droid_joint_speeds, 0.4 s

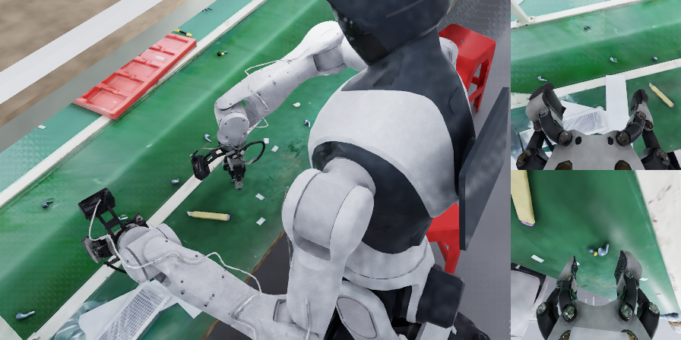R joints -5 -74 -15 -79 -5 18 71, 399 -39 42, 0 0 -100, 76 -65 0, 70. L joints 87 -75 -113 -117 58 -25 -64, 463 358 192, 80 -19 -57, -24 -97 -1, 120. Camera -159 694 1102, 37 -56 -74, -83 -55 0

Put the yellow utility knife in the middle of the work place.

[-0.05, -0.34, 0.06, 0.27, 0.08, 0.32, 0.03, 0.49, 0.00, 0.00, 0.00, 0.00, 0.00, 0.00, 0.00, 0.00]
